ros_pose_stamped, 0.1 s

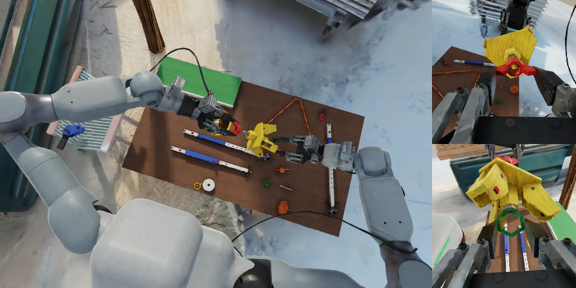R 401 -190 546, -2 94 -33, 100 1 -6, 36. L 402 -55 593, -1 -93 -36, -95 -10 30, 47. Camera 115 -83 1541, 23 7 -97, 30 -95 0
right_pose: {position: {x: 0.4009, y: -0.1902, z: 0.5456}, orientation: {x: -0.587, y: -0.567, z: -0.391, w: 0.426}}
right_gripper: {position: 0.0359}
left_pose: {position: {x: 0.4021, y: -0.0545, z: 0.5928}, orientation: {x: 0.667, y: -0.483, z: 0.326, w: 0.465}}
left_gripper: {position: 0.0471}

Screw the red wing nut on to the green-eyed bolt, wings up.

right_pose: {position: {x: 0.4008, y: -0.1903, z: 0.5456}, orientation: {x: -0.586, y: -0.568, z: -0.391, w: 0.425}}
right_gripper: {position: 0.0000}
left_pose: {position: {x: 0.4031, y: -0.0586, z: 0.5910}, orientation: {x: 0.667, y: -0.482, z: 0.327, w: 0.465}}
left_gripper: {position: 0.0031}
